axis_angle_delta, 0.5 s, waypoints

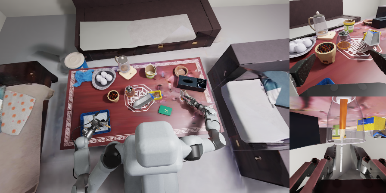R 495 -395 87, 69 69 -21, -70 71 6, 30. L 338 372 218, 82 -51 -26, -53 -85 0, 100. Camera 0 40 1411, 37 -2 -93, -7 -100 0

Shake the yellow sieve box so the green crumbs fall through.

right position: -5.5 -4.9 3.5; rotation: 0.62 0.77 0.16 0.4; gripper: 3.4
left position: 0.0 0.0 0.0; gripper: 10.0
